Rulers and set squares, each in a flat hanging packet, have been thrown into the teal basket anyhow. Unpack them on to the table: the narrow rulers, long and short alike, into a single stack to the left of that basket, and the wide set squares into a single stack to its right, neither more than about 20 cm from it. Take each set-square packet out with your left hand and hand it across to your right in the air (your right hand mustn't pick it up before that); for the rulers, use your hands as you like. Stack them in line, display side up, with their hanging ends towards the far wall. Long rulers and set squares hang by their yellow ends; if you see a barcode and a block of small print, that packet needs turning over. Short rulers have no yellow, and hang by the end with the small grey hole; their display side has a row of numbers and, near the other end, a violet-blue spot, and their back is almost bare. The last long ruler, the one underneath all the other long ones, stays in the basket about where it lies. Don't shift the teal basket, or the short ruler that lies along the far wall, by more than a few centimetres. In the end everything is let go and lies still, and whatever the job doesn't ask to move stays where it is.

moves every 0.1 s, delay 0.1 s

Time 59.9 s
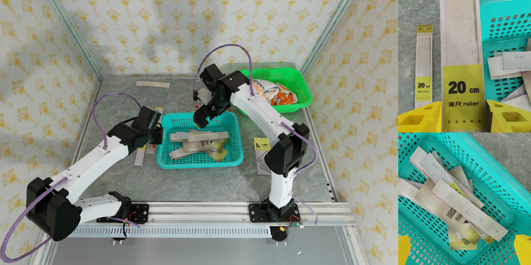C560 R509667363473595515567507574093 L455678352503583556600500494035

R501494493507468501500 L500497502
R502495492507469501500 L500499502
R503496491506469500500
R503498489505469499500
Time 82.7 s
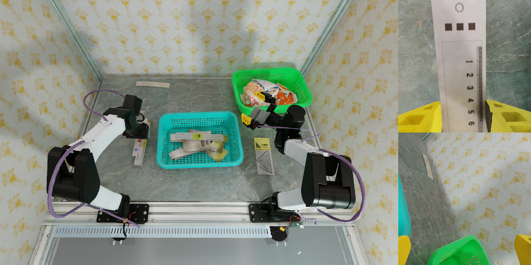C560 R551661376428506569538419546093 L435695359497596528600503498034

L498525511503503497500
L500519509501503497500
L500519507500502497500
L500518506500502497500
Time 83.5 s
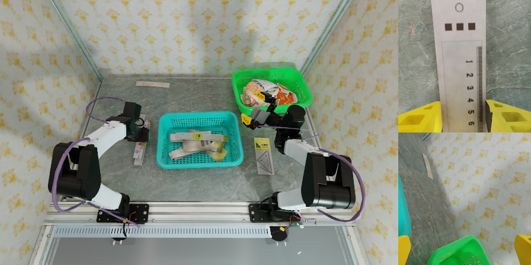C560 R551661376428506569538419546093 L434704361499594533600503496034

L500517502497501497500
L500517500497501497500
L500516501497501497500
L500514500497501497500
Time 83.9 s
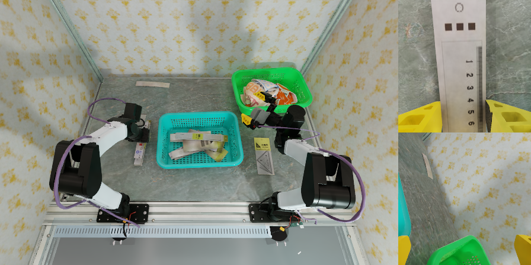C560 R551661376428506569538419546093 L434706362499594534600503496034

L500512500497501497500
L500510500497501497500
L500510499497501497500
L500510499497501497500
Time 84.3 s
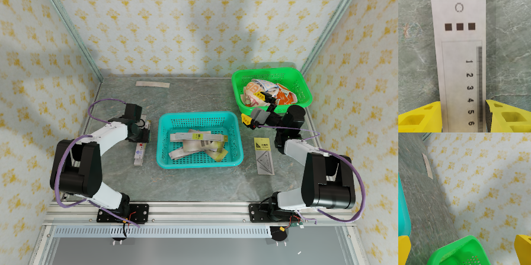C560 R551661376428506569538419546093 L434707362499594534600503496034

L500510499497501497500
L500509499497501498500
L501505499
hold
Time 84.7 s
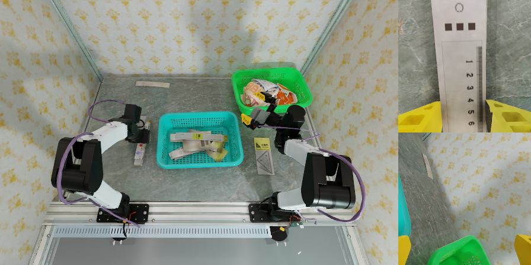C560 R551661376428506569538419546093 L433709362500595531600501496034

hold
hold
hold
hold
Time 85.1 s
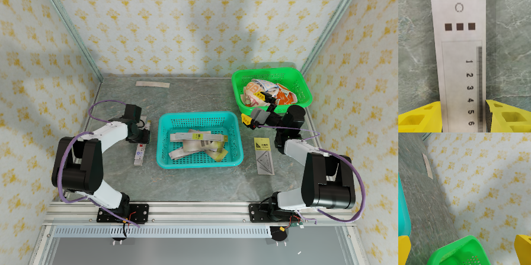C560 R551661376428506569538419546093 L434709362501595531600500495034

L499499501500500500519
L499500500500500500519
L499500500500500500513
L500500500
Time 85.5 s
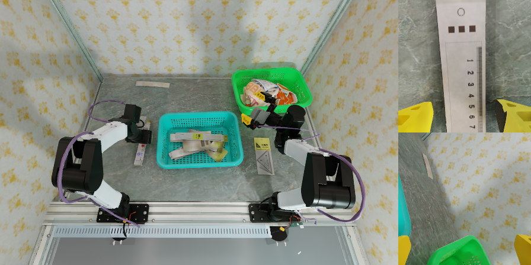C560 R551661376428506569538419546093 L433709362501595531600500495052

hold
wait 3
L501495500500502499500
L501491500500504499500
L501483500501510495500
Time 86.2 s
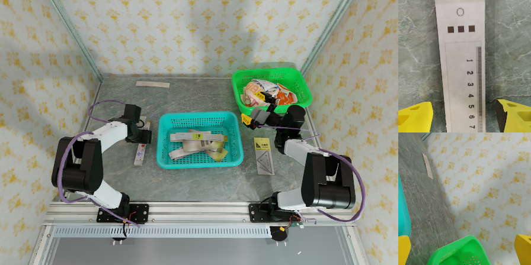C560 R551661376428506569538419546093 L434709362502595531600500494053

L501476500502515491500
L503467500502519487540
L506460500503523485540
L510456498504526485522
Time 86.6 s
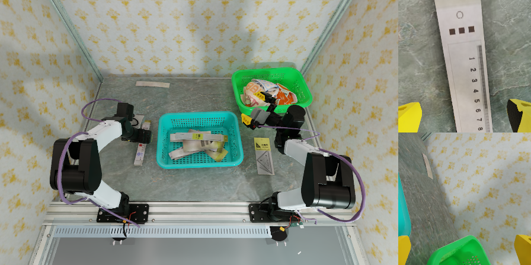C560 R551661376428506569538419546093 L432706363513594530598492483082

L512456493503528485500
L517456488502529487500
L520455487501530489500
L527456485501531491500
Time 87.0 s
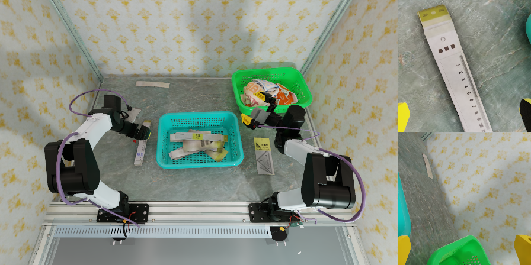C560 R551661376428506569538419546093 L433696364531590529590482460093

L531459484501531493500
L539467481499529496500
L545473480498528498500
L540482481497522499500
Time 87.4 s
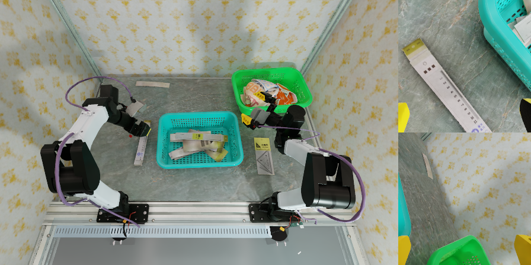C560 R551661376428506569538419546093 L440684365541588525575483436093

L539486482497519500500
L539487484497518502500
L538488487498516503500
L539488489499516504500
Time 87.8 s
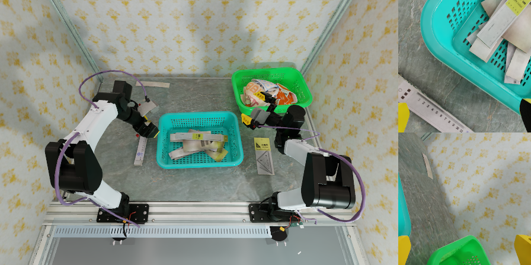C560 R551661376428506569538419546093 L453680362545588517560484422093

L538490488499515507500
L533492489499514507500
L534492490500514509500
L534493490500515510500
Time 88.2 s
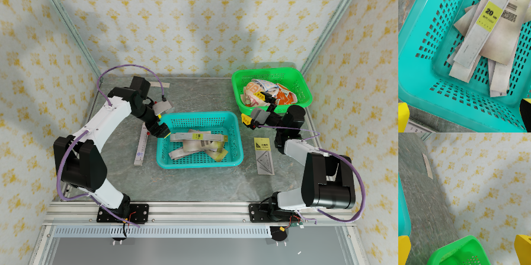C560 R551661376428506569538419546093 L466677361545589512547488412093

L530494491500513510500
L532494490501514510500
L532494489501514511500
L527494490501513510500
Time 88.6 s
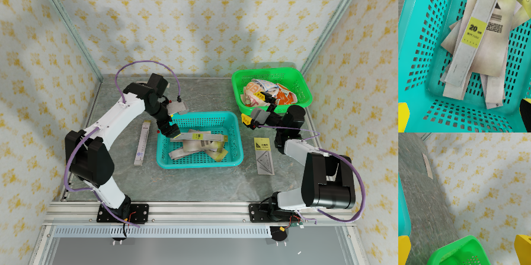C560 R551661376428506569538419546093 L478675361540591509534494406093

L529494490502514510500
L529494489502515511500
L525494490501513511500
L524494489500514510500
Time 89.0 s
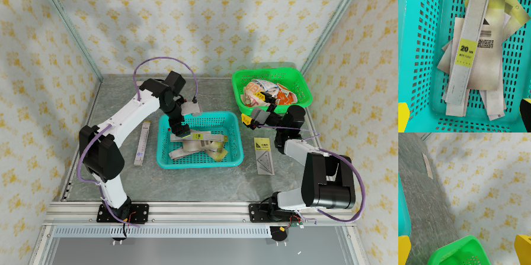C560 R551661376428506569538419546093 L490673361536593508519501402093

L517494488499512510500
L515494489500512509500
L513495487499511509500
L507497487498508508500
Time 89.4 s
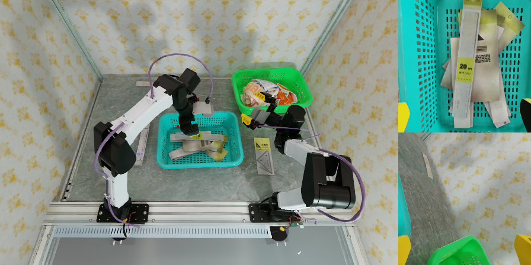C560 R551661376428506569538419546093 L498671361533594507507505400093

L504497488498507507500
L502498488498506507500
L503496488498506506500
L505496488498506506500
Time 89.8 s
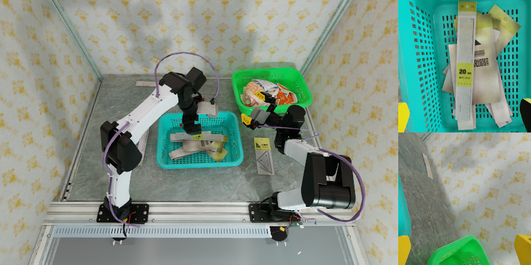C560 R551661376428506569538419546093 L501670360531595505501505400093

L504497488498506506500
L504497488498506506500
L501499488497505506500
L499500488497504505500
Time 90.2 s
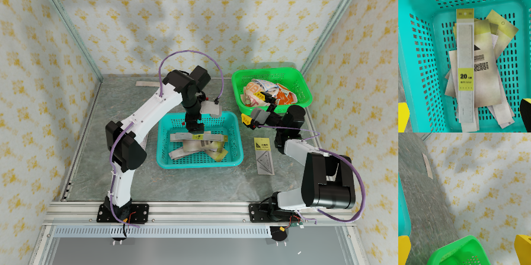C560 R551661376428506569538419546093 L504668360531595505496506400093

L496501488497502505500
L496501488497502505500
L496501489497502505500
L497501489497501505500
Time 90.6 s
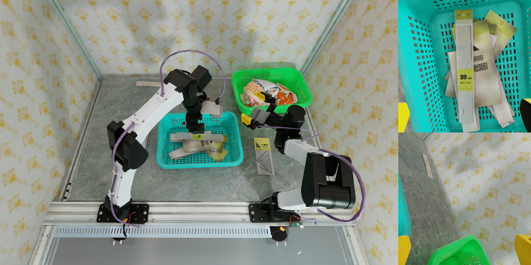C560 R551661376428506569538419546093 L505668360530595504494506400093

L497501491498501504500
L498501494499501503500
L498501497
hold
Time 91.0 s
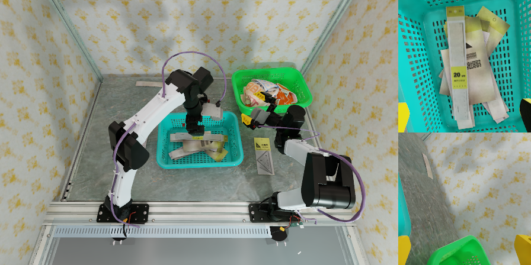C560 R551661376428506569538419546093 L504668357527596501492504400093

hold
hold
hold
L502514502500500500460
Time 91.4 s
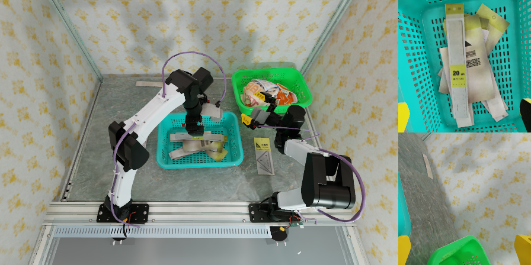C560 R551661376428506569538419546093 L504668357526597501493503400093

L504529504500499501460
L504536505500499502475
L508537511
L512536516505499499500
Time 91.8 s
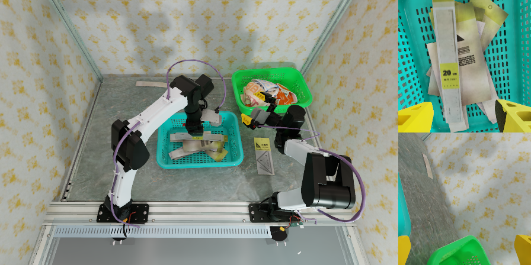C560 R551661376428506569538419546093 L503677356521598497492499400051

L513542517504499500500
L512533515504499499500
L511534513503499500500
L508532511503498500500
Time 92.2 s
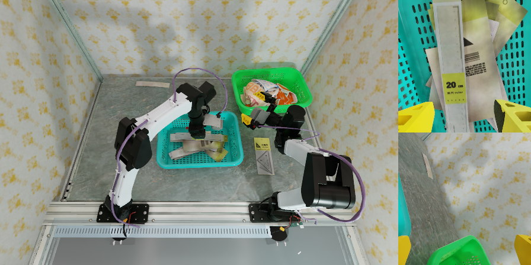C560 R551661376428506569538419546093 L505687358519598498492500400050

L508532510503498499500
L506526508
L506523508502498499500
L506519507502498499500
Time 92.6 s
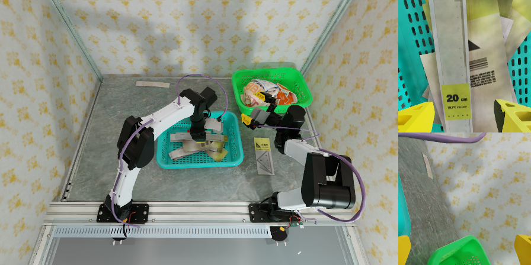C560 R551661376428506569538419546093 L505695360518598499491500400050

L504520506
L503519504
L503518504
L503517504
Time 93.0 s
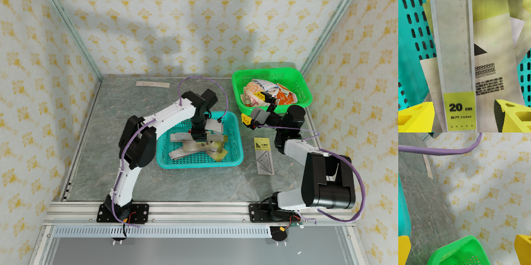C560 R551661376428506569538419546093 L506698360518598499491501400050

L503517503
L502517503
L502517503
L503514503
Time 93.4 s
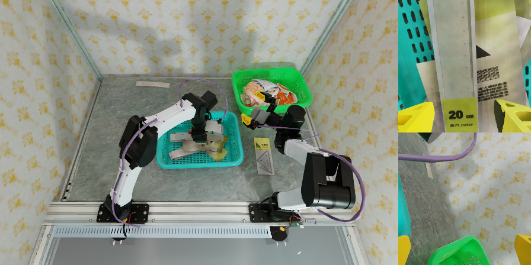C560 R551661376428506569538419546093 L506701361518598500491501400050

L502512503
L502510503
L502509502
L501509502
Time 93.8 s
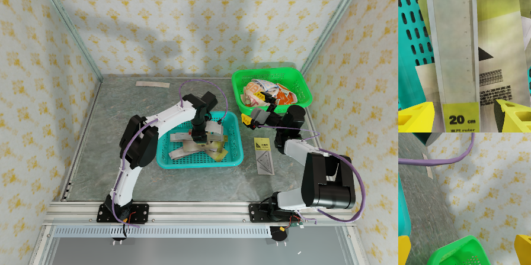C560 R551661376428506569538419546093 L507702361518598500491502400050

L501509502
L501507501
L501504501
L501501501
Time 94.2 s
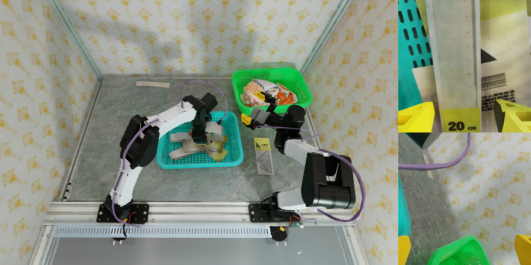C560 R551661376428506569538419546093 L507704361518598500493502400050

hold
hold
hold
hold
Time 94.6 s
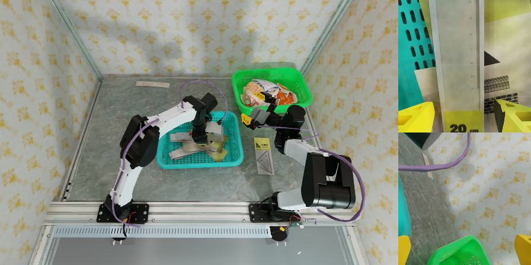C560 R551661376428506569538419546093 L507704361519598501493502400050

R500500500497500504500 L499500500500500500479
R500500499494499508500 L499500499500500500479
R499499498489499514500 L500500500500500500489
R499500498485499518500 L500499500500500500495
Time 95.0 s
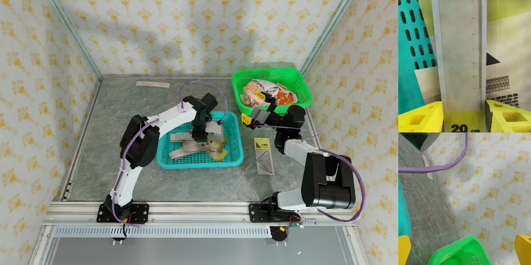C560 R551661376428505569540421547093 L507704361519598501493502400034

R499502497481498522500 L500499500500500500495
R499502497480498523500 L500499500500500500495
R498501496480497524500 L500494499500498500505
R498499496480497525500 L500488499500496499500
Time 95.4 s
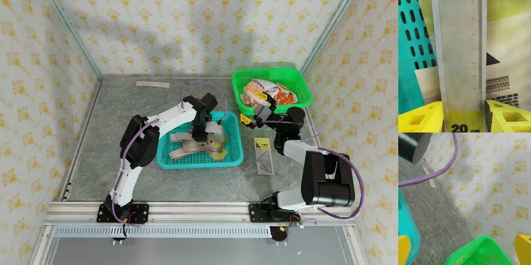C560 R551661376428502569553438558093 L507704361519598501493502400034

R498499495480497525500 L499479498499488498500
R498499495480497525500 L498469498499481496500
R498498495480497525500 L496460498500476494500
R498498496480497525500 L494452498501474493500
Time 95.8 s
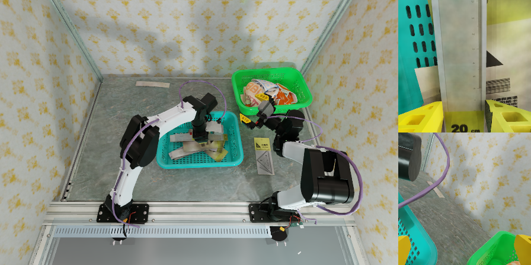C560 R551661375427498569564463567093 L507704361519598501504500400034

R498498496480497525500 L490447498501472493500
R498498496481497525500 L487447499500471493500
R498498496481497524500 L481450498499471495500
R498498496481498524500 L475452497498471496500
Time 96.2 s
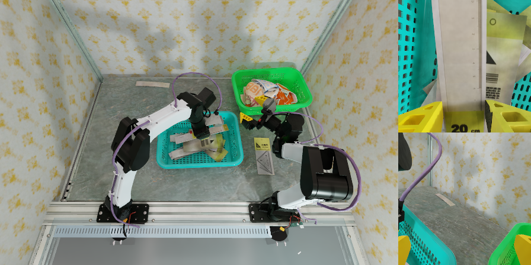C560 R551661374427495569569491572093 L507693361524597508529500404034

R498497496481498524500 L471451497498470497500
R498498497480499525500 L466450499499470497500
R498499499480499525500 L461450500499469497500
R498499499480499525500 L459450500500470497500
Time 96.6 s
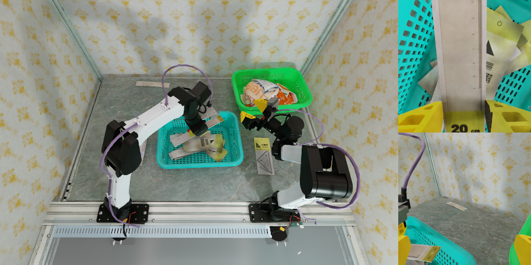C560 R551660373428491569567518572093 L501683361524596512553497415034

R498498499481499524500 L454454500500471498500
R498498498482499524500 L451458500500472499500
R498498499486499518500 L459468499500479499500
R498498499487499517500 L456477498500481501500
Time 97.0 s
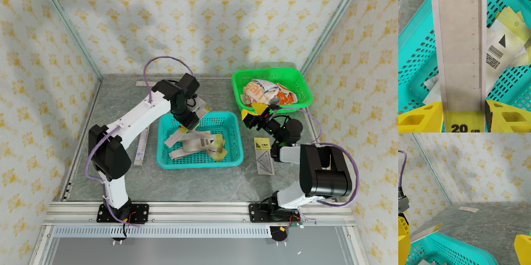C560 R551660372430489570560545567093 L490673362523596517573495432034

R498498499487499517500 L453485496499482501500
R497498499488499516500 L454487497499483502500
R497498498488499517500 L452492498500482502500
R498498498487500518500 L453496499501482503500
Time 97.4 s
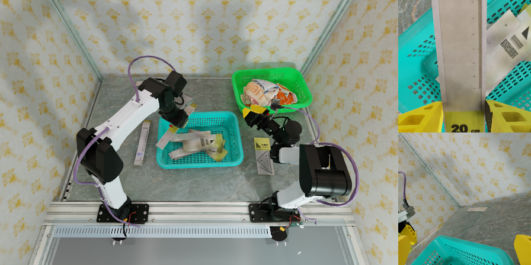C560 R551660372431487572552561560093 L479672362518597517584494446034

R498499498488500516500 L458499498502484502500
R498498499488500516500 L464498503503483502500
R498496499489500516500 L471497505505483501500
R498495498491500515500 L476496508506484501500
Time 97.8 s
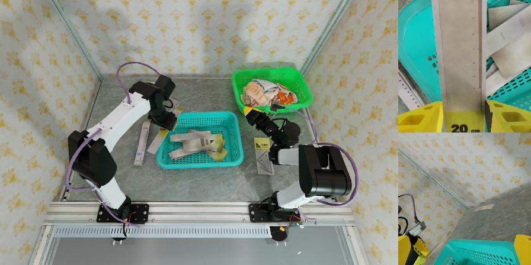C560 R550661371433487573542575551093 L467677359510598514591496460034

R499495498493500512500 L480494508507487500500
R499493498495500511500 L482491508507486500500
R499493498496500509500 L483489508507486500500
R498493498497500508500 L484488507507486500500
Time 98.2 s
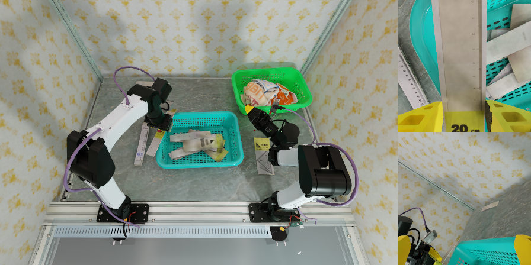C560 R550661371435487575534583544093 L462680360506599514596499471034

R498493497497499507500 L484488507507486500500
R498492497498499507500 L485488506506487499500
R498492497500500505500 L484485507507486499500
R498492497501500504500 L484484506507485499500
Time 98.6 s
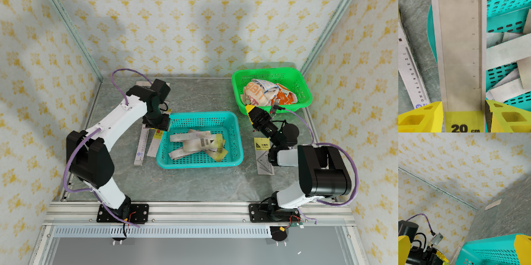C560 R550662371436487576529587539093 L460681360503599515598500482034

R497492497502500502500 L486484505507487499500
R497491497503500502500 L489484505506491499500
R497491497503500501500 L491484505506494499500
R498492498503500501500 L492485505506496500500
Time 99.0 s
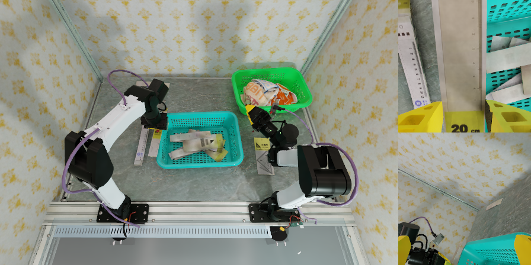C560 R550662371436487576527588539093 L458681360501599516600500491034

R500493498 L492485505506497500500
R500495499 L492485505506497500500
R500498499 L493486504505498499500
L496489504504498499500
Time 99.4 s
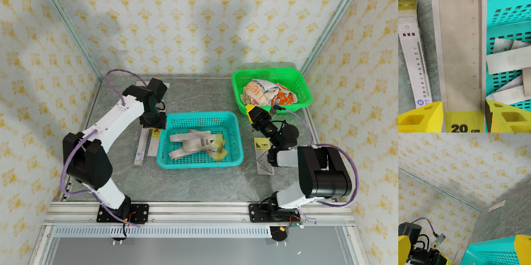C560 R550660371436484575526587541093 L456679361501598518600500493034

L499494503
L501498502
L502498502
L502498502
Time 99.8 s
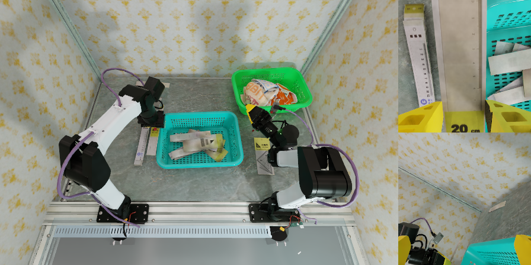C560 R550659371436484575526587541093 L455678361501598520600500495034

L502498502
L502498502
L501499502
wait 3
R495501499501497496500
R490502499502494492500
R482504497504489486500
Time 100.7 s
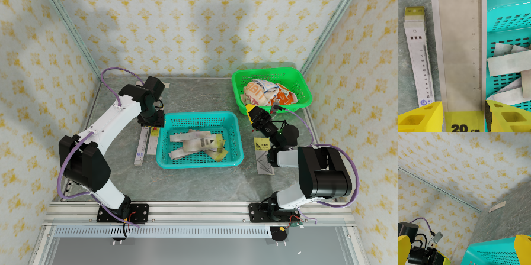C560 R550660371436484575527587541093 L455677361501598521600500495034

R476505496506486480500
R473503497508483477500
R472504496508482475500
R473508495507481474500
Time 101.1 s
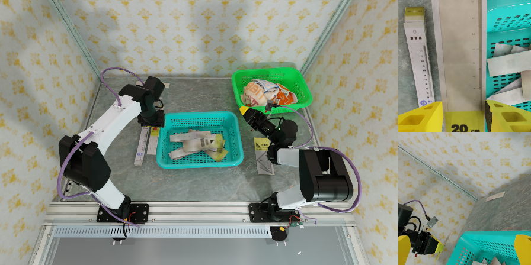C560 R544660370426491567535580549093 L456677362501598521600500495034

R473511494506481474500
R474513493506481474500
R474515492505481474500
R475515490505480474500
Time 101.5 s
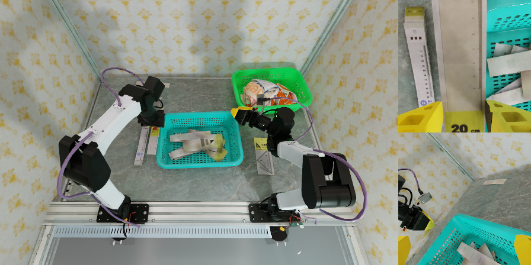C560 R536660369416505554543566561093 L456677362501598521600500495034

R476514489505480475500
R477514487505480475500
R477515486505480475500
R477517486504480475500
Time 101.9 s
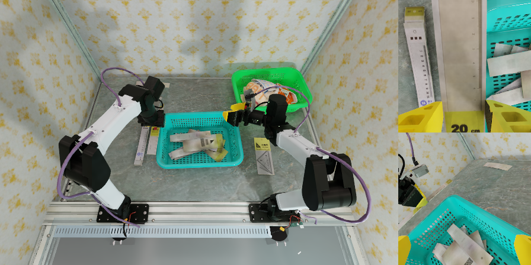C560 R528661368411522541546549574093 L456677362501598521600500495034

R479521488503481475500
R481526489501482474500
R482526488501483473500
R482524487501483473500 L487501500498501500500
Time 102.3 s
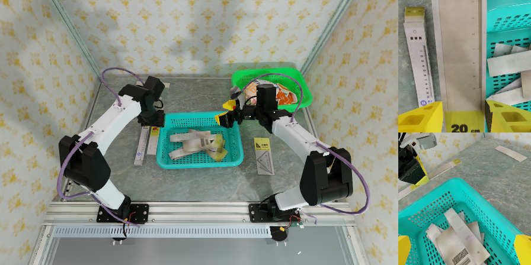C560 R520662367412539528542532585093 L456677362501598521600500495034

R483522487502483473500 L474501500496501500500
R487521488501484476500 L467513500496501500500
R491521489500486478500 L469525498496502500500
R493520489499487480500 L475537494496504500500
